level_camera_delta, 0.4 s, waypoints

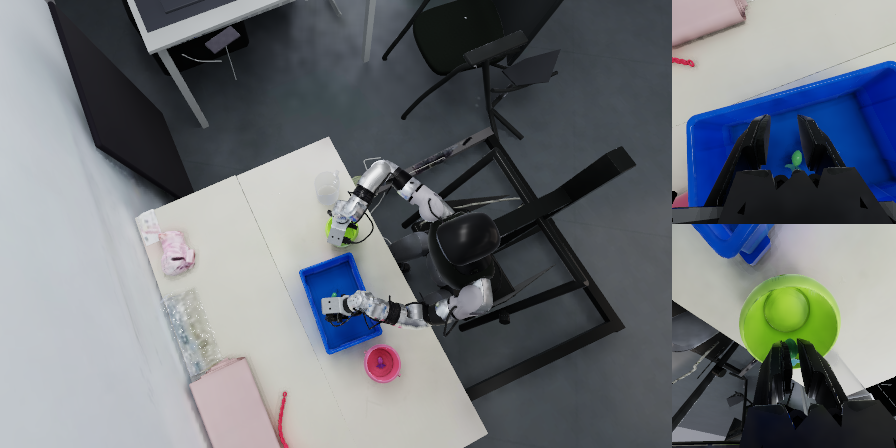R 23 1316 404, 2 100 0, -96 2 29, 16. L -29 1322 111, -66 73 -14, -11 9 99, 29. Camera 1427, 0 95 30, 100 0 0

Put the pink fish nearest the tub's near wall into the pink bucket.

R500500500500500500493 L562525553500505462501
